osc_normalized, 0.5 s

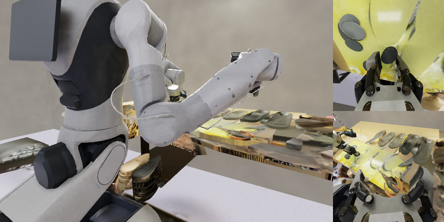R 352 -444 193, 88 37 -30, 37 -93 -5, 126. L 462 -86 25, 31 13 -94, 4 -99 -12, 39. Camera -410 -588 235, 83 54 -17, 54 -84 -1

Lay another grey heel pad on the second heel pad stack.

[0.000, 0.000, 0.000, 0.000, 0.000, 0.000, -1.00, 0.005, -0.001, 0.001, 0.002, 0.001, 0.003, 0.63]
